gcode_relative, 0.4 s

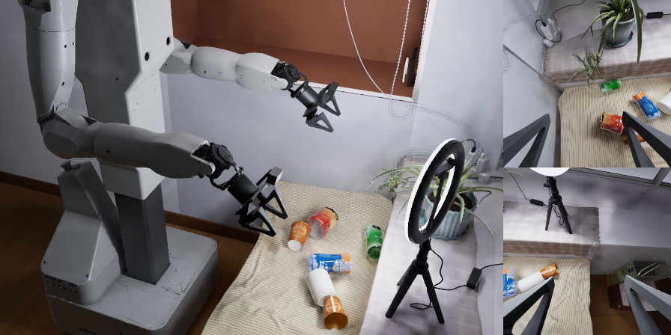R 604 -295 454, 80 -8 -59, 1 -99 15, 89. L 589 292 423, 76 9 -65, -2 -99 -15, 89. Base. Camera 933 -1278 1323, -31 77 -56, 93 37 0

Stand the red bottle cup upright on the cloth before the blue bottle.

T1 G91 G1 X0.0 Y0.0 Z-28.0 A0.0 B0.0 C0.0 S89.7
T2 G91 G1 X0.0 Y0.0 Z-28.0 A0.0 B0.0 C0.0 S89.1
